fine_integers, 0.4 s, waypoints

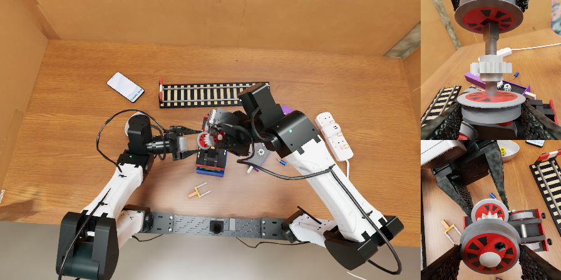R 240 7 278, 12 59 -80, 98 -20 0, 47. L 249 68 204, 18 -97 -14, -96 -14 -25, 47. Camera 28 31 901, 31 1 -95, 5 -100 1
24023,707,27824,-20544,-16682,-6916,4707,24913,6819,20416,13294,-14317,14385,4716

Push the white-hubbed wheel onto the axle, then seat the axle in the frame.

24017,737,27446,-20590,-16699,-6854,2954,25001,6859,20428,13372,-14290,14384,2986
